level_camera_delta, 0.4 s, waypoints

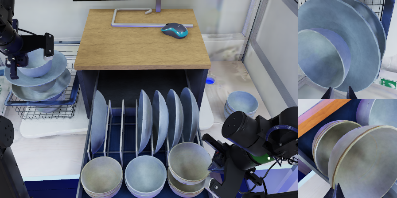R 161 576 346, -44 87 23, -76 -50 41, 2. L -356 460 624, -7 87 48, 11 49 -87, 18. Camera 741, 1 70 71, 100 -1 0

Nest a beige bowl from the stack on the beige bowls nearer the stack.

R500512499497505500498 L499514507501500500501
